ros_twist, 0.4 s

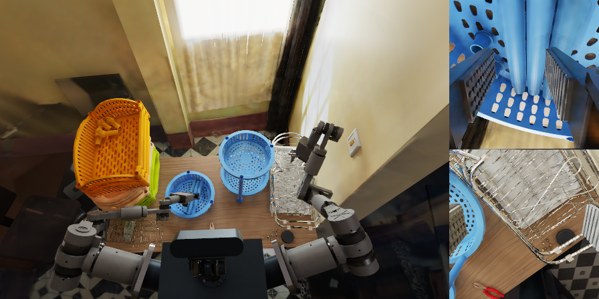R 452 -409 342, -2 2 -100, -69 -72 0, 81. L 436 155 61, 43 -30 -85, 24 95 -21, 38. Camera -111 -48 1464, 52 1 -86, -3 -100 -3

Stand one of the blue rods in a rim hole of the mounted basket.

right_twist: {linear: {x: 0.000, y: 0.000, z: 0.000}, angular: {x: 0.00, y: 0.00, z: 0.00}}
right_gripper: {position: 0.081}
left_twist: {linear: {x: 0.011, y: 0.010, z: -0.042}, angular: {x: 0.00, y: -0.03, z: 0.02}}
left_gripper: {position: 0.040}
